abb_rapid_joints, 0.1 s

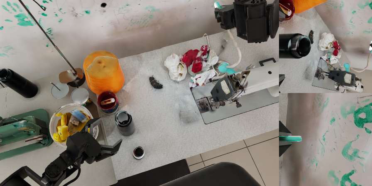R joints 103 -103 -109 -113 -106 43 -48, 540 -371 308, 75 -15 -65, 1 -97 23, 9. L joints 29 65 -9 -143 36 19 -12, 283 90 181, 43 -79 -44, -88 -47 0, 92. Camera 157 31 822, 33 -10 -94, -29 -96 0
T_ROB_R: MoveAbsJ [103.5,-102.9,-108.9,-113.0,-106.3,42.6,-47.8], vmax, fine, tool0;
T_ROB_R: g_MoveTo 8.7;
T_ROB_L: MoveAbsJ [29.5,65.2,-8.6,-143.2,36.2,18.6,-11.8], vmax, fine, tool0;
T_ROB_L: g_MoveTo 91.8;

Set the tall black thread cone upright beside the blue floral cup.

T_ROB_R: MoveAbsJ [103.3,-101.9,-108.2,-119.6,-99.3,43.3,-45.8], vmax, fine, tool0;
T_ROB_R: g_MoveTo 0.0;
T_ROB_L: MoveAbsJ [45.2,70.0,6.9,-145.6,39.3,14.0,-11.6], vmax, fine, tool0;
T_ROB_L: g_MoveTo 92.2;
